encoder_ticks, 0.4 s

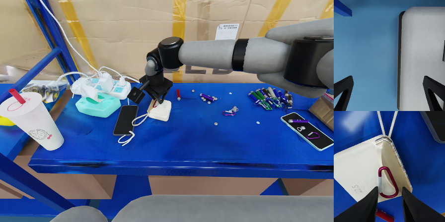R joints -71 4 -72 -75 -20 14 -78, 532 103 47, 10 -4 -99, 66 75 4, 30. L joints 58 60 -6 -107 40 11 13, 73 287 -375, 28 -1 -96, 0 -100 1, 89. Torso joints 512. Base. Camera 65 59 459, 70 2 -71, 1 -100 -1
1239,2094,1225,1196,1817,2211,1160,30,2712,2726,1980,829,2503,2172,2194,89,512,0,0,2048

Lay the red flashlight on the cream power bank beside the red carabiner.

1209,2120,1251,1195,1819,2087,1146,24,2712,2726,1980,829,2503,2172,2194,89,512,0,0,2048
